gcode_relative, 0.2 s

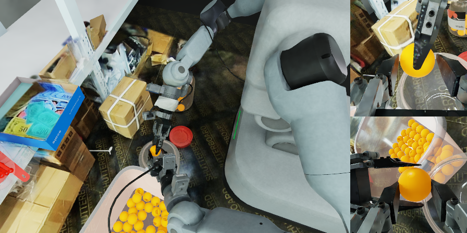R 316 266 292, 0 79 -61, 57 -50 -65, 37. L 314 269 292, 61 -71 -35, -79 -54 -29, 47. Camera 129 578 1023, 19 -54 -82, -94 -33 0

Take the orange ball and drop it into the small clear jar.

T1 G91 G1 X0.0 Y0.0 Z0.0 A0.0 B0.0 C0.0 S33.4
T2 G91 G1 X0.7 Y4.2 Z-0.8 A0.0 B0.0 C0.0 S47.3
